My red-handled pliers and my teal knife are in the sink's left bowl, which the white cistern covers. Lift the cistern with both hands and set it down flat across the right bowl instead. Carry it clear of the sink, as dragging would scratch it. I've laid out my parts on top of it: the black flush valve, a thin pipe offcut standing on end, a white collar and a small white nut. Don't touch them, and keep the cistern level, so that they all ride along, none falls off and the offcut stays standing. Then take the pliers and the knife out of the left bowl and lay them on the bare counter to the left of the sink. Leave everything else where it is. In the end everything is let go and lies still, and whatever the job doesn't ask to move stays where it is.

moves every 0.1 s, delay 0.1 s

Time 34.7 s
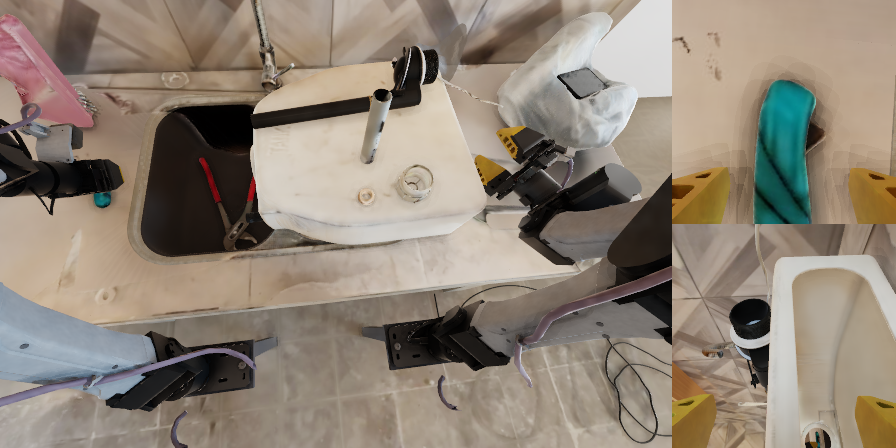C569 R580604334443503582500600496070 L378634326489586550598500521061

L502517498498502498500
L501515497498502498500
L501509498
L500503500
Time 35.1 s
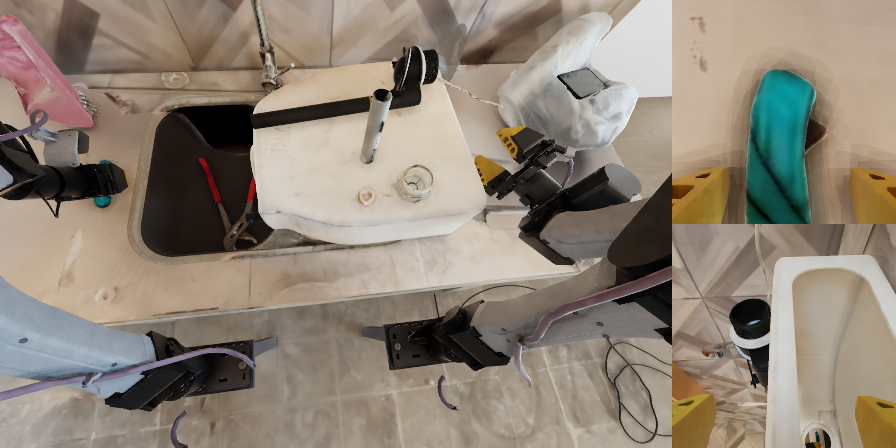C569 R580604334443503582500600496070 L379637326492587549598499519061

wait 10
L500495499
L501488498
L502471497
L502453497
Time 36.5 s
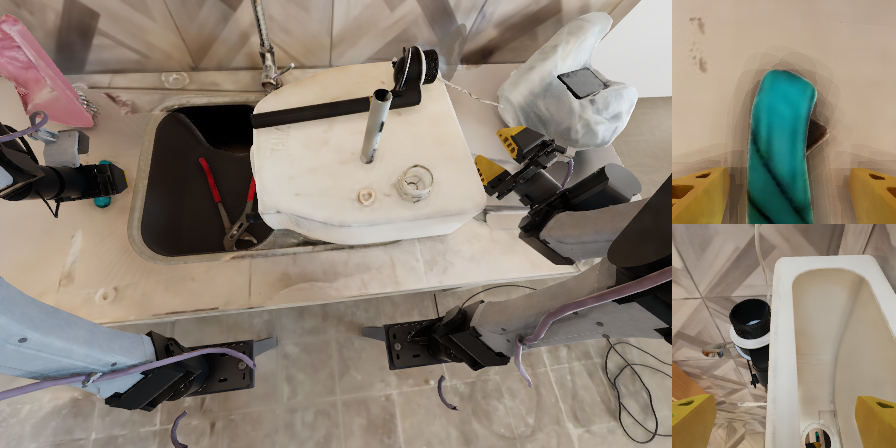C569 R580604334443503582500600496070 L379637325493587548598498519061

L508445501502499502532
L511438509505500506532
L519445513506500507515
L529456515504500507500
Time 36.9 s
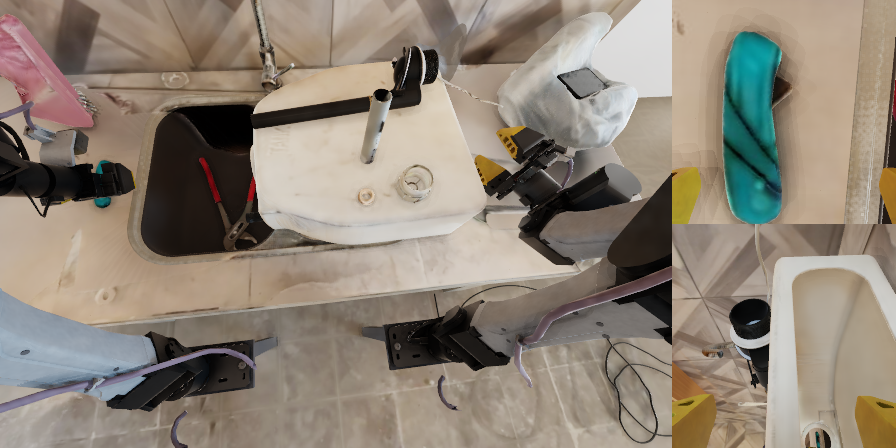C569 R580604334443503582500600496070 L385631321498591542598494518092

L532469512502499506500
L536479505500497504500
L537485500499496503500
L538485500499496503500
